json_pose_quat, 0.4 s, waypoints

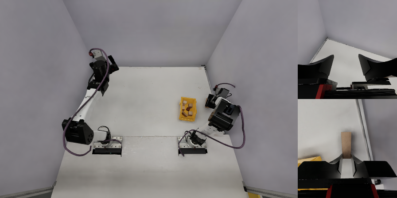R 290 -483 32, 49 -15 -86, -33 -94 -2, 30. L 439 287 341, 96 19 -19, 23 -94 24, 92. Camera -170 12 967, 49 0 -87, 0 -100 0
{"right": {"position": [0.290, -0.483, 0.032], "rotation": [0.033, 0.950, -0.164, 0.263], "gripper": 0.030}, "left": {"position": [0.439, 0.287, 0.341], "rotation": [0.017, 0.754, 0.166, 0.635], "gripper": 0.092}}

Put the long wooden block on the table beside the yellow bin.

{"right": {"position": [0.291, -0.484, 0.021], "rotation": [0.030, 0.951, -0.167, 0.258], "gripper": 0.019}}
